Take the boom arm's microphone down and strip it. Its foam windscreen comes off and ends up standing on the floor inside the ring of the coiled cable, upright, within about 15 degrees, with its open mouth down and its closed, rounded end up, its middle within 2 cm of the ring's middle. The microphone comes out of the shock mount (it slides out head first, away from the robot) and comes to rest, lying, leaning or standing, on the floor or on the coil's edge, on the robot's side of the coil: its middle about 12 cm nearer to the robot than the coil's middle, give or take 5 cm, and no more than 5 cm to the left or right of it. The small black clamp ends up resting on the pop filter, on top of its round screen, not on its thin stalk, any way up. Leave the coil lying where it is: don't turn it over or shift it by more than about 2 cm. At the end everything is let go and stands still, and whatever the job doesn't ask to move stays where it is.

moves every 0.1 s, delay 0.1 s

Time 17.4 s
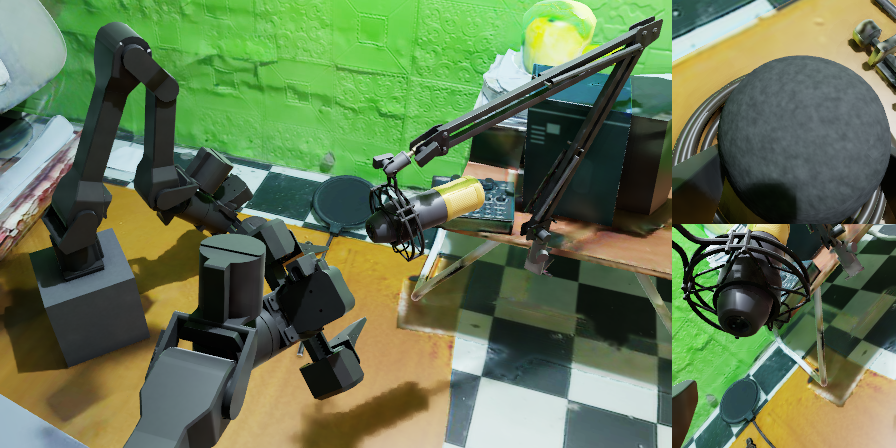C540 R502635388558531575547563438085 L460716502553575540560500420060

L500501500500500500527
L500501500500500500516
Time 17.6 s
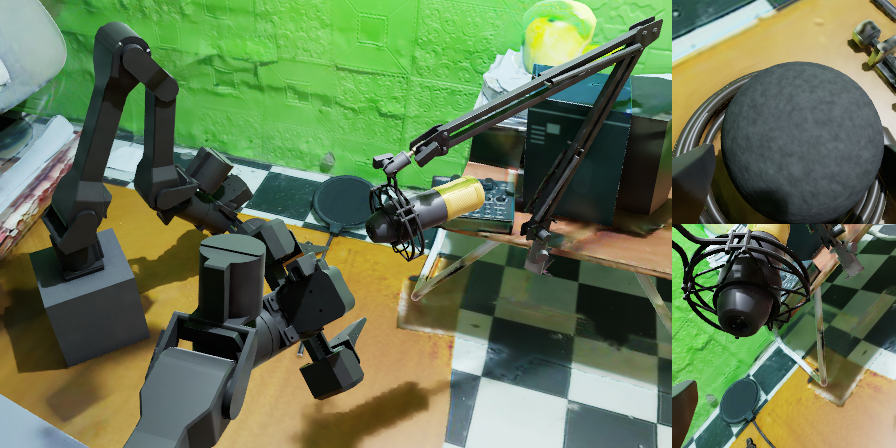C540 R502635388558531575547563438085 L460716502553575540560500420080

L499501500
hold
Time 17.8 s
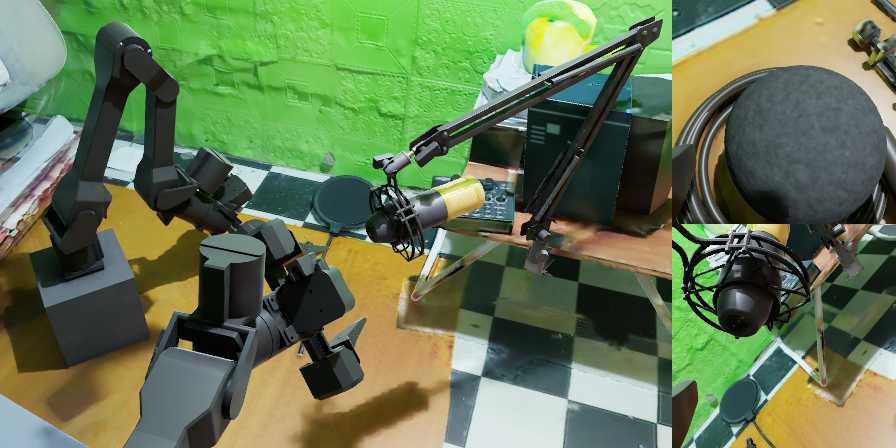C540 R502635388558531575547563438085 L460717502553575540560500420087

hold
L498485498
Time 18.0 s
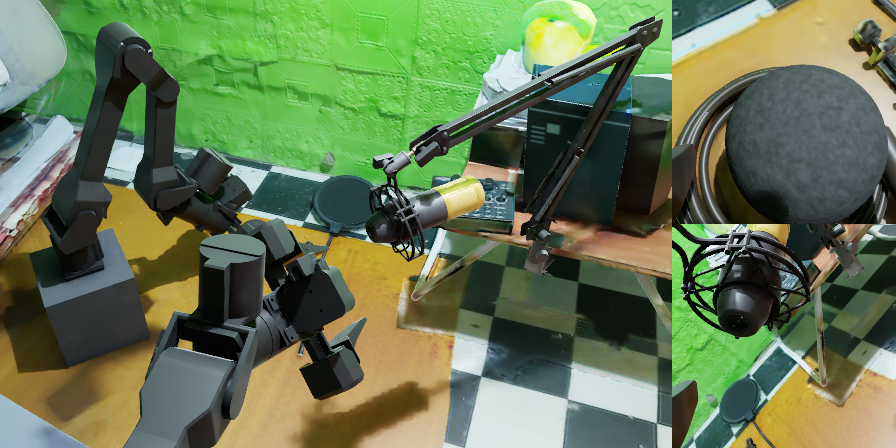C540 R502635388558531575547563438085 L459717502553575540560500420087

L497470498
L501466496497496502500
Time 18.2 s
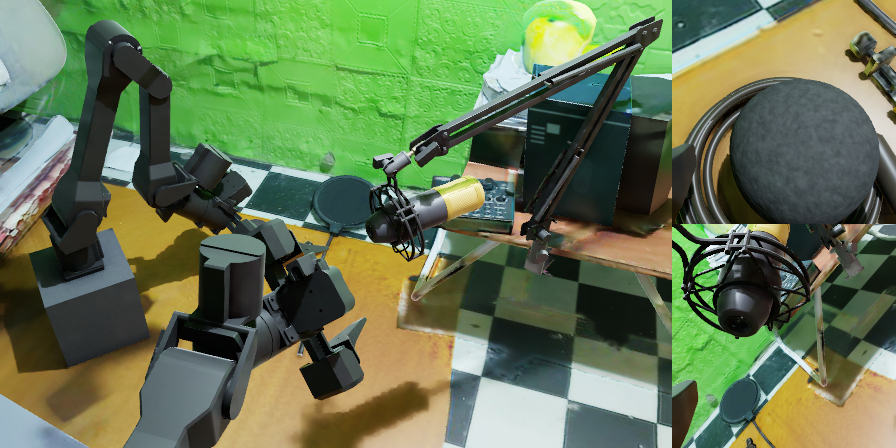C540 R502635388558531575547563438085 L459711502553575540560500420087

L506469494496493503500
L517479492493486505500
